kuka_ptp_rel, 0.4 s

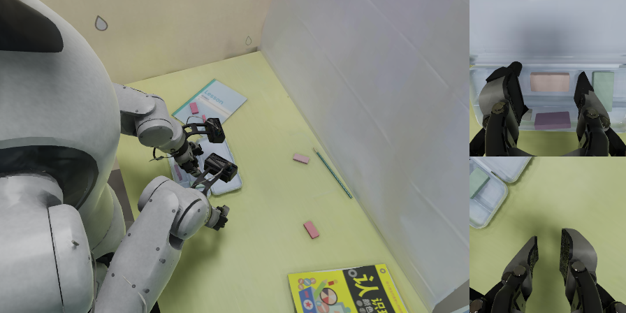R joints -98 -68 55 -130 -86 8 77, 257 -62 85, 38 27 -88, 57 -82 -1, 23. L joints 91 -67 -49 -116 84 40 -75, 269 126 20, 34 1 -94, -9 -100 -4, 53. Camera 149 -425 859, 23 53 -82, 92 -39 0

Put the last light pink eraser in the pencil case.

R: GRIP(21.5)
L: PTP_REL {A1 -0.69, A2 0.46, A3 -0.13, A4 -2.73, A5 1.55, A6 0.20, A7 -3.75}
L: GRIP(52.0)
